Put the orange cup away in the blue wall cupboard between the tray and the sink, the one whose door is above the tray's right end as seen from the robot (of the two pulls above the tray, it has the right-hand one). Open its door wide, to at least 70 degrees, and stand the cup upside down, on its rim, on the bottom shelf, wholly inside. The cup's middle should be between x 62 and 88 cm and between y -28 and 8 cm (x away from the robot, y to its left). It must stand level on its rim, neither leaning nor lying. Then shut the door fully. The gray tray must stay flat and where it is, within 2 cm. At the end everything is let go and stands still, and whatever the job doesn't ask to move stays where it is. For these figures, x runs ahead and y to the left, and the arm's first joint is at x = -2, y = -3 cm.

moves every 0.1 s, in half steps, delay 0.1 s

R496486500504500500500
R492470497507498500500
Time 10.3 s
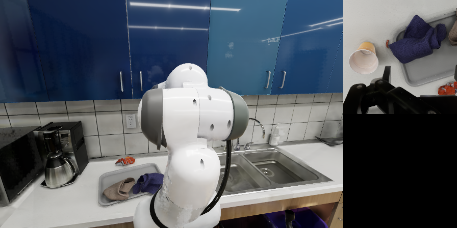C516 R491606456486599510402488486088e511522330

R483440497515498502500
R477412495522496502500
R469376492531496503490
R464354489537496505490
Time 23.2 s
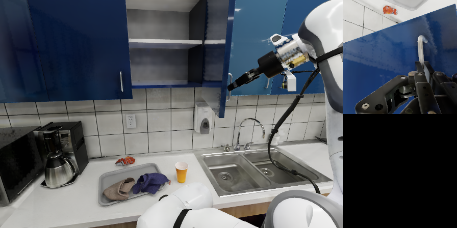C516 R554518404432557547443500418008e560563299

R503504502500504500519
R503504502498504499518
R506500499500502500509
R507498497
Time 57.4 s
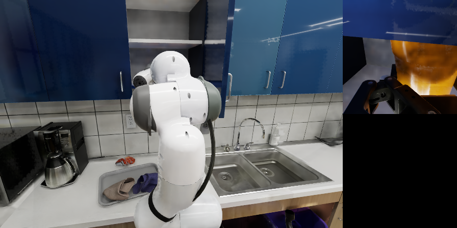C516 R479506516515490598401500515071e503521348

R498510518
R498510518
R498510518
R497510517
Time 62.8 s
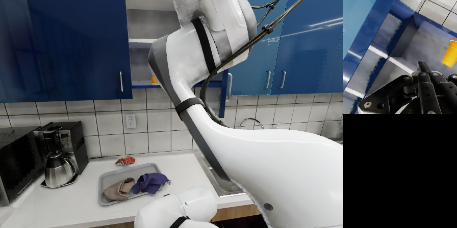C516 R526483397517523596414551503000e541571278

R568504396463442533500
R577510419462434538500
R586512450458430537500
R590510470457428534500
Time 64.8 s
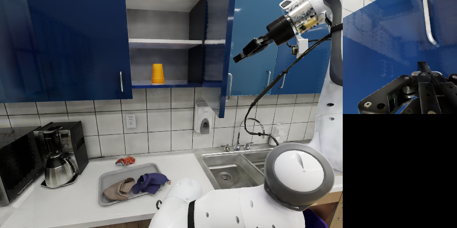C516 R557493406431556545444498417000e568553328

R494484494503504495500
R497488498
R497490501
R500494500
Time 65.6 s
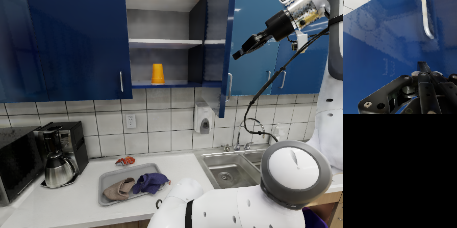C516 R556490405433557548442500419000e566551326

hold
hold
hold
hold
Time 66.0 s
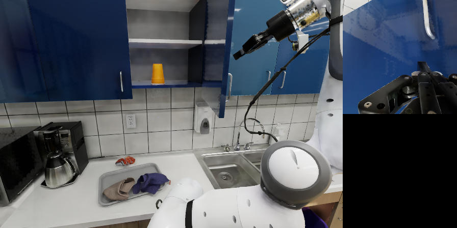C516 R557490405433557548442500419000e566551327

hold
R500502496
R500502496
R500502496
R500502496
R500502496
R499502497
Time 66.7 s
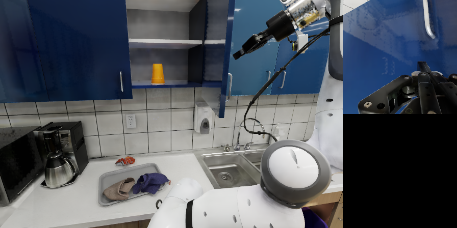C516 R557490405433556548442500418000e566551327

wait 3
R487500501
R476500501
R457500501
R440500502
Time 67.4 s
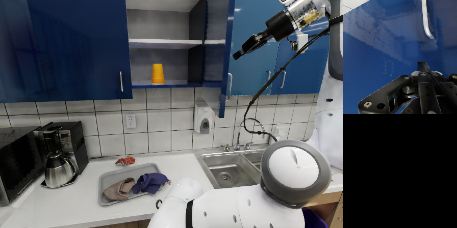C516 R556490405433557547443500418000e566551327

R421500505501506503500
R410504507502512504500
R395508509502518504500
R379512511502520504500
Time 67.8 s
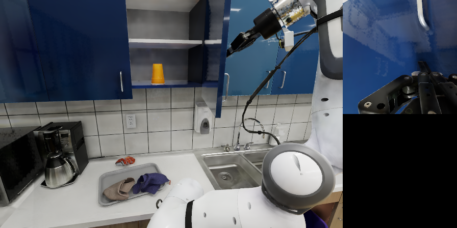C516 R546489406434558548442500419000e566552324

R364516521501522503500
R355518527501522503500
R353520537502522504500
R353520545502522504500
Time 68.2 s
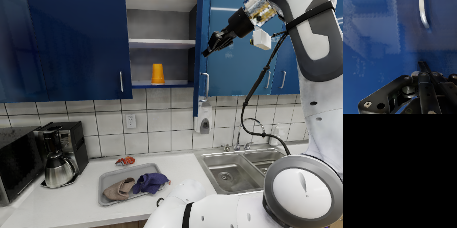C516 R527488409438558553435500424000e563553316

R360520553502524504500e462492448
R366518562502524504500e454480457
R373518574502526501500
R377516583500526500500
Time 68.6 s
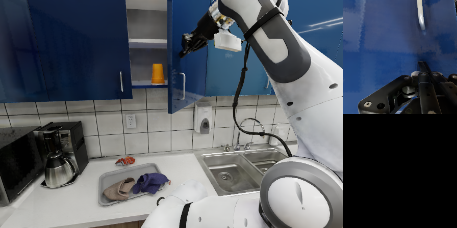C516 R506489416442557559428500430000e559550312

R381514595500526500500
R385512603500526500500
R394510611502526501500
R400510617503528499500
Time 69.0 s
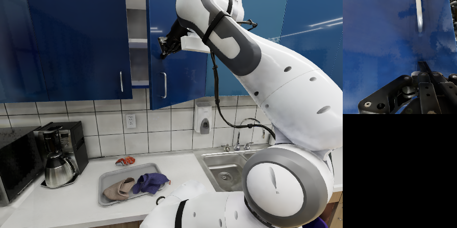C516 R488489428448557564422499437000e552543313

R411508621503528499500
R420508627504528498500
R433506625504528498500
R444502623504526498500
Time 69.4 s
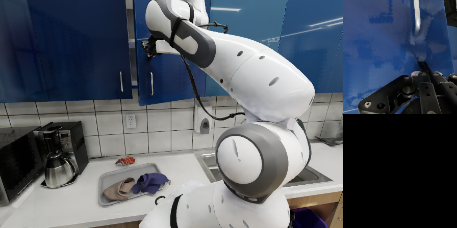C516 R472491443454557568416498445000e543535318

R459496614504526498500
R469492606505524496500
R478490595505522496500
R484490589505520496500
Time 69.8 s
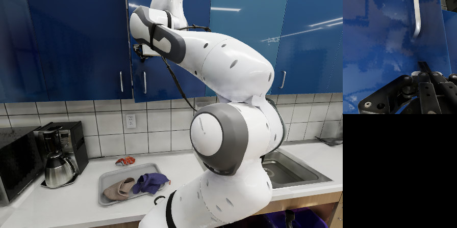C516 R464492458460557571412498452000e533528326

R489490581504518498500
R493490574506516499500
R499490568506514499500
R502492565506514499500
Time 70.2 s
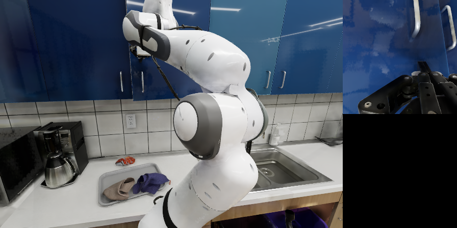C516 R459492467464558573410498457000e527524331

R508494559506514499500
R510496556506512499500
R515500552506512499500
R518504549506512499500
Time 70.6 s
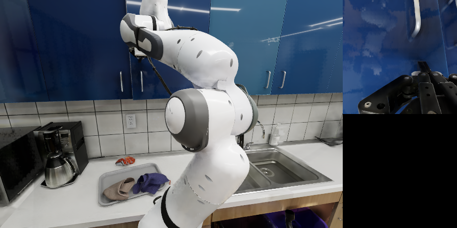C516 R458492473466558574408498460000e523523335

R522504544506510499500
R523506543506510499500
R523504538506510499500
R523504536506508499500
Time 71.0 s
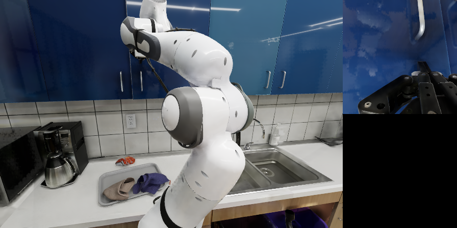C516 R458493477468558575408498462000e521522337

R522502533506508499500
R520502532506508499500
R518502531506508499500
R518502528506506499500
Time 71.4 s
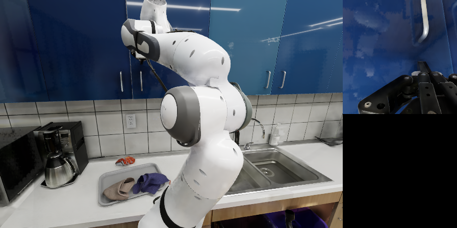C516 R459494479469558575407498463000e520522338

R518500528506506499500
R516498527506506499500
R516498524506506499500
R515498521506506499500
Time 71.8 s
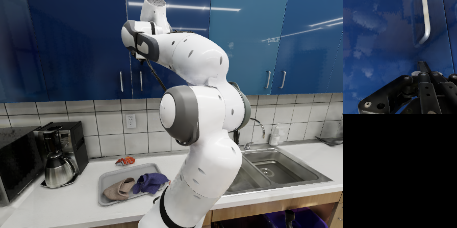C516 R459494481469558576407498463000e520522339

R516498515506506499500
R517496511506506499500
R518496505506506499500
R520498498506506499500
R520498498506506499500
R520498498504506498500
R519500500504504498500
R519502500504504498500
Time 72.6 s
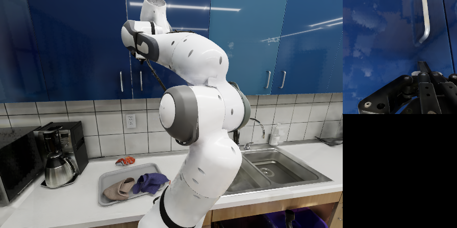C516 R459494481469558576407498464000e520522339

R519502500504506498500
R519502500504506498500
R516502501
R510504499
R504506498
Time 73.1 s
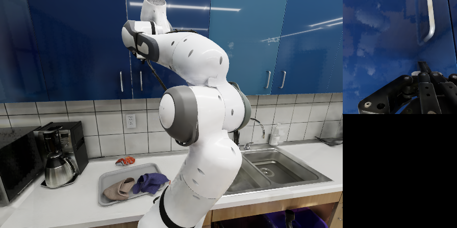C516 R461493481472557577406500466000e520522338

R501506498
R498504499
hold
hold
